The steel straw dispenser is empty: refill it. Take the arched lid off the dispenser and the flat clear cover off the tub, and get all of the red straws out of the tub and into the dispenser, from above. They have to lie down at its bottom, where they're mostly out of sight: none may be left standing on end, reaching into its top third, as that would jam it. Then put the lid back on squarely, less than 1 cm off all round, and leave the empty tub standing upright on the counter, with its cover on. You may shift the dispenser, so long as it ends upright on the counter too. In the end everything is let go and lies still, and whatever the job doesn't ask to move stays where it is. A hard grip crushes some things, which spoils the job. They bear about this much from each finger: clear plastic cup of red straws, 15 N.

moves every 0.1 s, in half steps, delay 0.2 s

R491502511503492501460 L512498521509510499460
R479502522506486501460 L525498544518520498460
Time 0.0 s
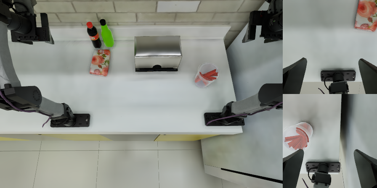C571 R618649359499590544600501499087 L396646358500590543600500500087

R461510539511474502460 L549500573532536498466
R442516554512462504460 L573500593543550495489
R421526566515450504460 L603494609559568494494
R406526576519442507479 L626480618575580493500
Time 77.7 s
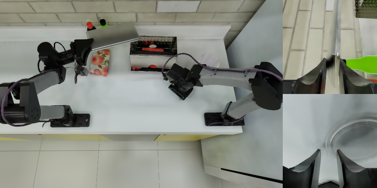C571 R555720321491599509565499576027 L445664366593497536503600499019

R494518502503504505500
R494518502505504504500
R494518502505504504500
R494518502505504504480
R494518502505504504480
R491518497501504504489
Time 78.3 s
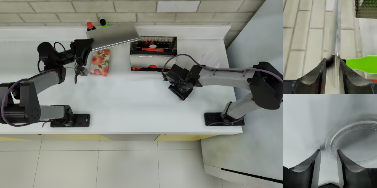C571 R555720322492599510565497576019 L445664366593497536503600499019

R494518499
R494518499
R494518499
R499512496
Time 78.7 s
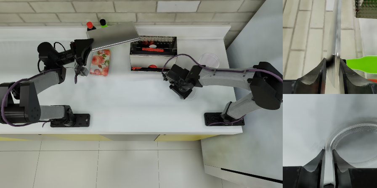C571 R555720322491599510565498576012 L445664366593497536503600499019

R505504494499504498490
R510484490498504497490
R517464486496504493504
R519428485496504493500
R522392485494502492500
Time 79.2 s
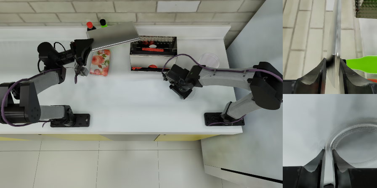C571 R555720321492599509566498575011 L445664366593497536503600499019

R509352492
R509334492
R521344503499502498500
R536360514499504498500
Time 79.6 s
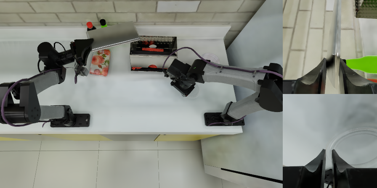C571 R553704322492599509566498575010 L445664366593497536503600499019

R560396542499512498500
R576422569500518500500
R590444586500522500500
R590454594500522500500
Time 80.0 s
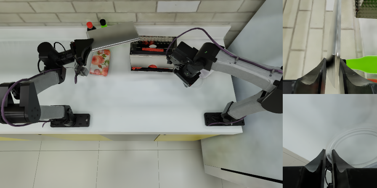C571 R557688331491599511573499568010 L445664366593497536503600499019

R584460595500522500500
R577468593499522498500
R558476567499514498500
R538478542498508501500
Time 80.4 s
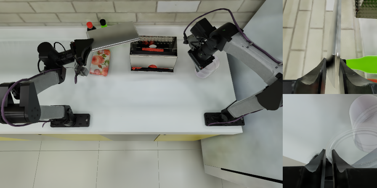C571 R572684349493599514585499552010 L445664366593497536503600499019

R517478515
R506480501
R503480493
R503482493
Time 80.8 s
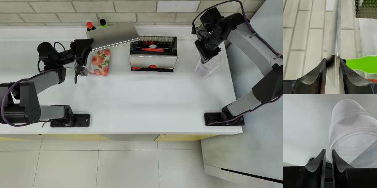C571 R576684355493599514588499547010 L445664366593497536503600499019

R503482493
R503482493
R504484495
R504490495
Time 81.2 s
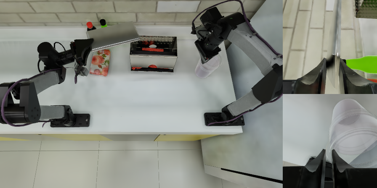C571 R576683355493599514588499548010 L445664366593497536503600499019

R502494496
R502496499
hold
hold
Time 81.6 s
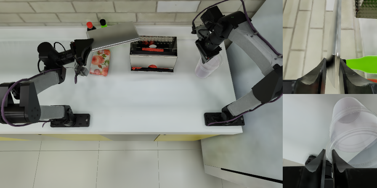C571 R577682354493599513587500549010 L445664366593497536503600499019

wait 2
R497506507503500501500
R495512513506500501500
R494528516
R493544519
R495552513
R497548509502498499500
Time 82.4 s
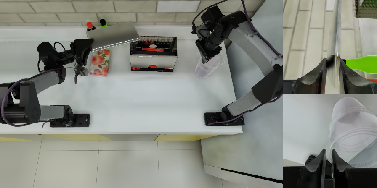C571 R576683354493599513587500549010 L445664366593497536503600499019

R496536512
R496528512
R496530512
R497536509
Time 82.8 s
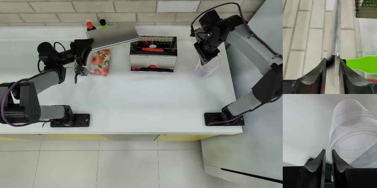C571 R576686354493599513587500550010 L445664366593497536503600499019

R497540509
R497542507
R497538507
R499534506
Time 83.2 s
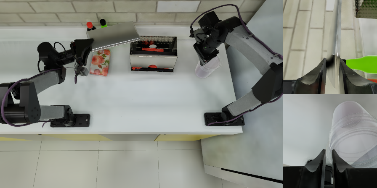C571 R576689354493599513587500550010 L445664366593497536503600499019

R497526507
R497522507502500499500
R499520506500500500517
R498520504499500498517
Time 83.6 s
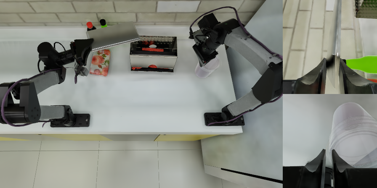C571 R576691354493599513587500550010 L445664366593497536503600499019

R498520504500500500512
R499518503
R499514503
R499508503
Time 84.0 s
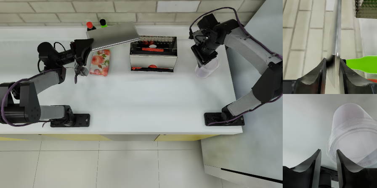C571 R576692355493599513587500550026 L445664366593497536503600499019

R502498496498500497500 L509500496500502500490
R506488491495500496500 L517498493500506500490
R503462491495504496500 L531496489502514499490
R502436492497506495500 L544494487502520499490
R482406502512518499500 L551492487503522501490
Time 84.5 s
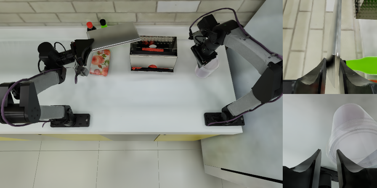C571 R576692355493599513587500550026 L446664365594497534503600499019

R467386508523530501500 L554486490504524499490
R440372512541544506500 L540482495504518499490
R424360516554552509500 L526488502503512501490
R419352516561558512500 L512492504503506501490
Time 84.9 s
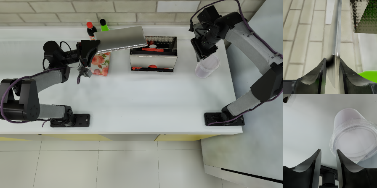C571 R569679359491597524590498543026 L454664363597497524503600498019

R421344520567562513500 L508492504
R425348522566560516500 L507498503
R425362522562556513500 L506498501
R445402518546544510500 L506498501
